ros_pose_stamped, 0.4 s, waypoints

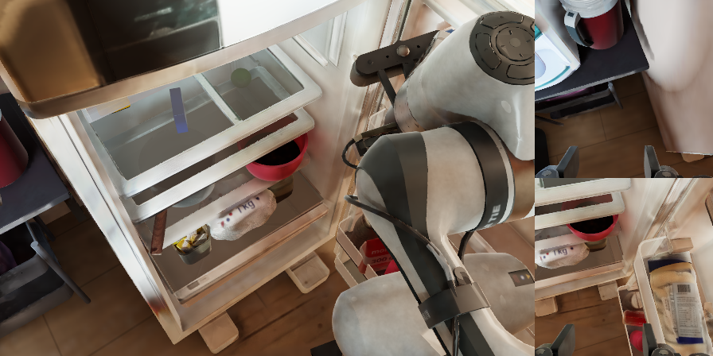R 242 -310 221, 39 -10 -91, -2 -99 10, 58. L 327 283 242, 43 8 -90, -2 -100 -10, 56. Camera -104 8 808, 51 -18 -84, -34 -94 0
right_pose: {position: {x: 0.2415, y: -0.3096, z: 0.2210}, orientation: {x: 0.978, y: -0.002, z: 0.202, w: 0.051}}
right_gripper: {position: 0.0579}
left_pose: {position: {x: 0.3275, y: 0.2829, z: 0.2423}, orientation: {x: -0.974, y: 0.020, z: -0.221, w: 0.045}}
left_gripper: {position: 0.0558}

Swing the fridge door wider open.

right_pose: {position: {x: 0.2390, y: -0.3165, z: 0.1907}, orientation: {x: 0.983, y: 0.018, z: 0.110, w: 0.142}}
right_gripper: {position: 0.0001}
left_pose: {position: {x: 0.2557, y: 0.2751, z: 0.2359}, orientation: {x: -0.959, y: 0.002, z: -0.217, w: 0.183}}
left_gripper: {position: 0.0549}
